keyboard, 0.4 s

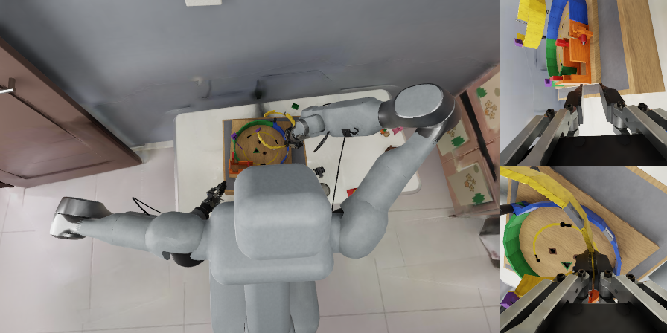R 154 1121 458, -21 98 7, 50 17 -85, 5. L -117 1175 294, 44 46 77, 1 85 -52, 20. Camera 1316, 0 95 31, 100 0 0

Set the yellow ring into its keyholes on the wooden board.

R> a24 f19 s19 k6 q8 l1 x5
